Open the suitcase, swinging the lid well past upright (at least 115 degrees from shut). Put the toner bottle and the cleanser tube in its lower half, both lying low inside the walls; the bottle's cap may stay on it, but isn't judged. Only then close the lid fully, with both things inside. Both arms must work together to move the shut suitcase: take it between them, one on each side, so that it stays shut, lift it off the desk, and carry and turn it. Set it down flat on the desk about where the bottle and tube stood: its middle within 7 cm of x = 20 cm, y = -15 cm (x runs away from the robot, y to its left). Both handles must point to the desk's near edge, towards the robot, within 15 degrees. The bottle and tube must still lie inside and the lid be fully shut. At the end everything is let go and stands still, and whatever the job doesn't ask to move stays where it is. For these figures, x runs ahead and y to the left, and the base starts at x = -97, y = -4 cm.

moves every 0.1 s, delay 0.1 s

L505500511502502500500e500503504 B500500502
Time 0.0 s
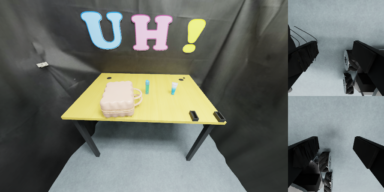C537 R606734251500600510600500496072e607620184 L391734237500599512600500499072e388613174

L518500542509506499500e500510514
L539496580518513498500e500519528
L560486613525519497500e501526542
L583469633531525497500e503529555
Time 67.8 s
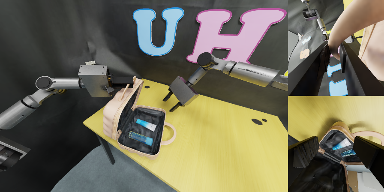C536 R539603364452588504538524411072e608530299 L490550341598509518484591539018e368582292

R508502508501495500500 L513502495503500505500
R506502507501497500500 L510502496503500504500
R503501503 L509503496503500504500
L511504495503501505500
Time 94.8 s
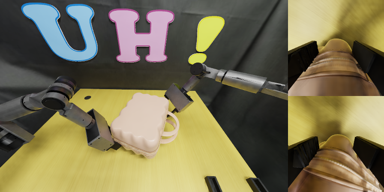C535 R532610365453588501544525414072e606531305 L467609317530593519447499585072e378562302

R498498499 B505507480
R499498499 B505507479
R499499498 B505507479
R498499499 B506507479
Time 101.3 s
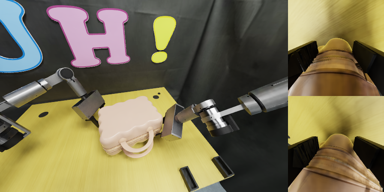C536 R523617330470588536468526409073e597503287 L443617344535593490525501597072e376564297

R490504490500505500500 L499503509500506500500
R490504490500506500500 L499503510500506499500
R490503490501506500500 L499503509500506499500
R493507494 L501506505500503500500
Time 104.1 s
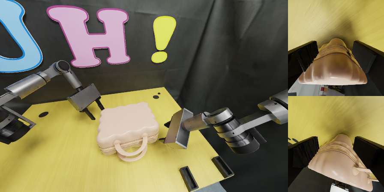C536 R528612321473588540458526413073e599497282 L433612353535593487537500593072e381558300

R501490500 L500490501
R500496500 L500496501
hold
hold
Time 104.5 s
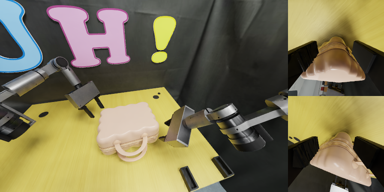C536 R528609321473587540458526413073e599494279 L433609353535593487537499593072e381556300

hold
hold
hold
hold
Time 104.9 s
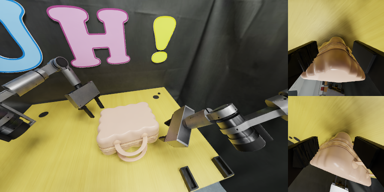C536 R528609321473587540458526413073e599494279 L433609353535593487537499593072e381556300

hold
hold
hold
hold
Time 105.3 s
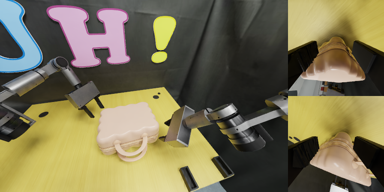C536 R528609321473587540458526413073e599494279 L433609353535593487537499593072e381556300

hold
hold
hold
hold
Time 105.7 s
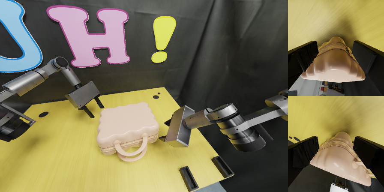C536 R528609321473587540458526413073e599494279 L433609353535593487537499593072e381556300

done
